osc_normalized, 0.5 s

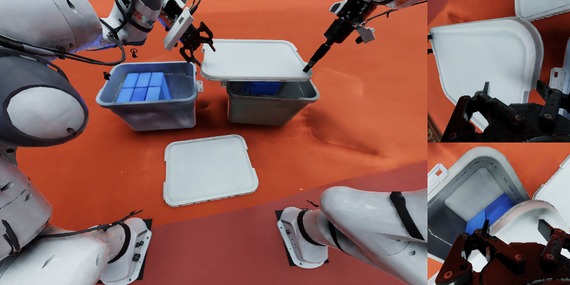R 620 -452 380, -4 21 -98, -70 69 17, 88. L 686 9 399, 1 -66 -75, 0 75 -66, 88. Camera 67 22 694, 50 -5 -86, -6 -100 2

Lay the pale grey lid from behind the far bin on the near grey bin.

[0.009, 0.439, 0.028, 0.007, -0.018, 0.028, -1.00, -0.024, 0.442, 0.023, -0.004, -0.006, 0.027, -0.99]
